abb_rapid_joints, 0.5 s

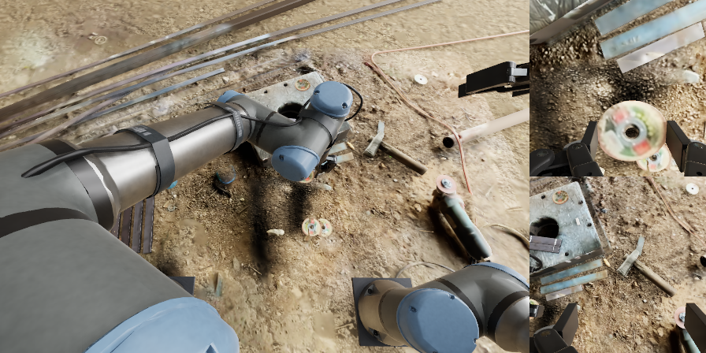R joints -72 -54 -113 -77 82 14, 375 -355 478, 46 1 -89, 3 -100 1, 88. L joints -122 -106 -110 -57 90 -28, 366 -93 141, -5 2 -100, -9 -100 -1, 60. Camera 76 25 813, 38 0 -92, 1 -100 0
T_ROB_R: MoveAbsJ [-71.7,-54.1,-112.7,-76.5,82.3,13.8], vmax, fine, tool0;
T_ROB_R: g_MoveTo 87.6;
T_ROB_L: MoveAbsJ [-122.3,-106.4,-110.0,-56.7,89.5,-27.9], vmax, fine, tool0;
T_ROB_L: g_MoveTo 59.9;

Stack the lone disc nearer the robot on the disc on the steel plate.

T_ROB_L: MoveAbsJ [-115.6,-120.4,-89.6,-61.4,89.9,-21.2], vmax, fine, tool0;
T_ROB_L: g_MoveTo 50.2;
